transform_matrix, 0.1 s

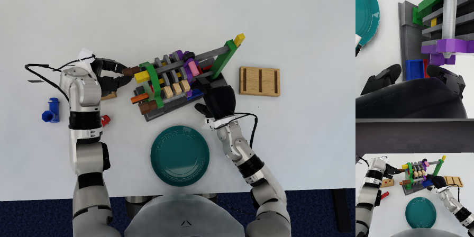R 350 -51 55, 36 58 -73, 77 26 58, 46, tips -14 53 126, -16 109 124, -48 41 56. L 387 138 134, 0 -92 -39, 78 25 -57, 26, tips 8 60 124, 10 94 130, 47 35 55. Camera 155 15 692, 20 -1 -98, -3 -100 1
right matrix: -0.525 0.772 0.358 0.350 0.772 0.256 0.581 -0.051 0.357 0.582 -0.731 0.055; gripper: 0.046; thumb: -0.014 0.053 0.126; index: -0.016 0.109 0.124; middle: -0.048 0.041 0.056
left matrix: -0.623 0.782 0.005 0.387 0.300 0.245 -0.922 0.138 -0.722 -0.573 -0.388 0.134; gripper: 0.026; thumb: 0.008 0.060 0.124; index: 0.010 0.094 0.130; middle: 0.047 0.035 0.055

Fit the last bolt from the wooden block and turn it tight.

right matrix: -0.524 0.773 0.357 0.350 0.773 0.256 0.580 -0.051 0.357 0.580 -0.732 0.055; gripper: 0.051; thumb: -0.014 0.054 0.126; index: -0.015 0.108 0.124
left matrix: -0.483 0.874 0.056 0.388 0.370 0.261 -0.892 0.135 -0.794 -0.410 -0.449 0.135; gripper: 0.003; thumb: 0.008 0.059 0.124; index: 0.009 0.092 0.130
